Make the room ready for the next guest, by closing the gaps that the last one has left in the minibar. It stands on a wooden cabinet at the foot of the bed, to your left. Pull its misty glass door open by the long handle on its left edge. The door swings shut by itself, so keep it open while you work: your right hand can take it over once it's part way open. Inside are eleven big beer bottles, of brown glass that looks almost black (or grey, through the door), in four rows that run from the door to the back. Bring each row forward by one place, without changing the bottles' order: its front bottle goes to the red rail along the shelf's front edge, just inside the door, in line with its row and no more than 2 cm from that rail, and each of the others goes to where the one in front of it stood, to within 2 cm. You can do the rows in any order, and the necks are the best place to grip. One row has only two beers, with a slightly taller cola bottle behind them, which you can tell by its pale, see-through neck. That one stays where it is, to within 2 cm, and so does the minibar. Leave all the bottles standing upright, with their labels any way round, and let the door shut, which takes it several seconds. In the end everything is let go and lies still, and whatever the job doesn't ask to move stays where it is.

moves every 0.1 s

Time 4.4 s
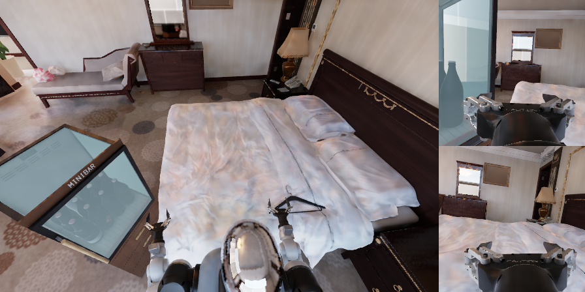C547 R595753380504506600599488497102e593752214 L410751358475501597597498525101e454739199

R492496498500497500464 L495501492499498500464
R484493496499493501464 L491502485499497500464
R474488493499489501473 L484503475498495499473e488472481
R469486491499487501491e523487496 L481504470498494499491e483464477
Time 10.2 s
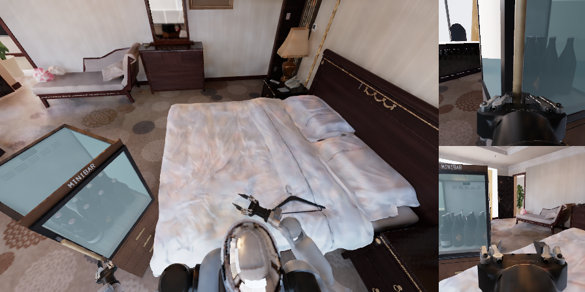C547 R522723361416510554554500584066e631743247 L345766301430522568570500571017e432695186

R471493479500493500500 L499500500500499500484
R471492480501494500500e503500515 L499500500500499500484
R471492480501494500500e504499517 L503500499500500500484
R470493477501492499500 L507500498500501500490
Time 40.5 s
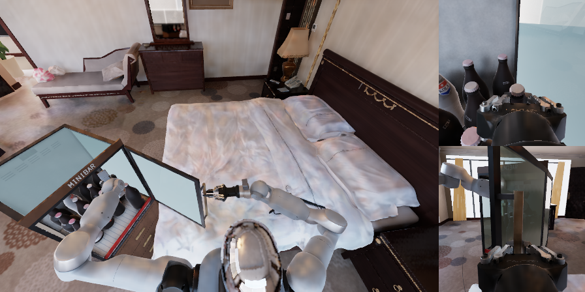C547 R478713362401514500500500600017e632710319 L318740406438554556568501574024e379671279

R503499505 L526503495499503499490
R503499505 L528501492
R503499505 L529503491
R503499505 L528506495499503498490
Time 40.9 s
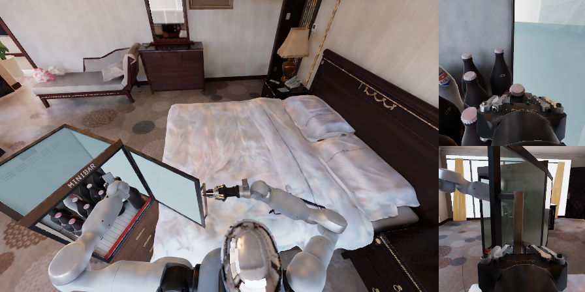C547 R478713362401514500500500600017e632710319 L325740402438555557568501573024e378677273

R503499505 L518505498499503499490
R503499505 L510504499
R503499505 L506505500
R503499505 L505507500
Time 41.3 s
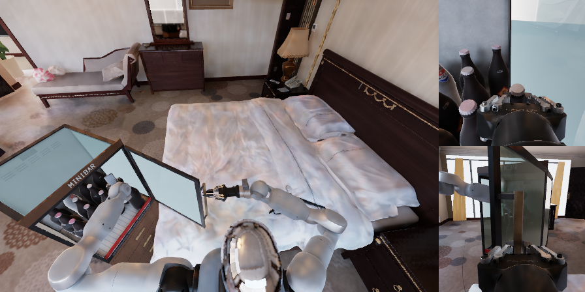C547 R478713362401514500500500600017e632710319 L329742402440555557569501572024e378680271

R503499505 L505507501
R503499505 L505507500
R503499505 L505505501499501500533
R503499505 L504503501500501500533
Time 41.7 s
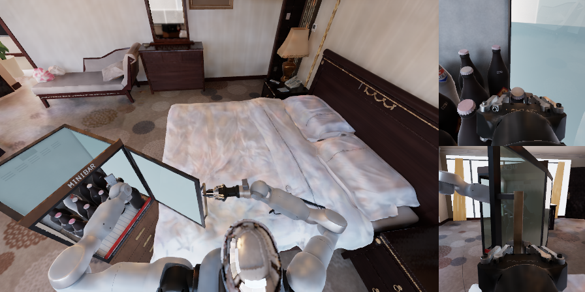C547 R478713362401514500500500600017e632710319 L329742402439554558569500572027e378679271

R503499505 L505507499498501499528
R503499505 L506522492495501498511
R503499505 L501517497495501498500
R503499505 L496513501495501498500
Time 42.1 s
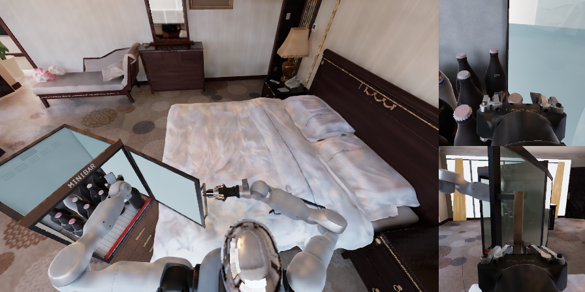C547 R478713362401514500500500600017e632710319 L329739405440553559570499572056e378676273

R503499505 L482501507497500500500
R503499505 L473499509499499501500
R503499505 L475501505
R503499505 L473506502498497502500
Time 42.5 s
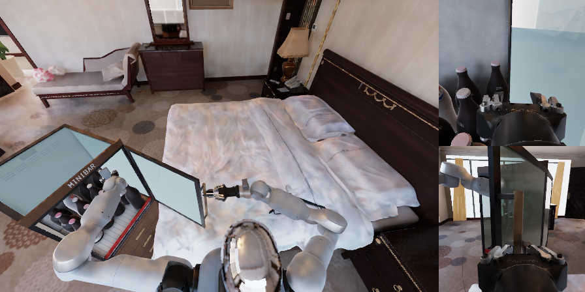C547 R478713362401514500500500600017e632710319 L319735410438551559569499573056e380669281

R503499505 L469508502499497502500
R503499505 L466508501500497503500
R503499505 L464508500500496503500
R503499505 L468509500499497502500
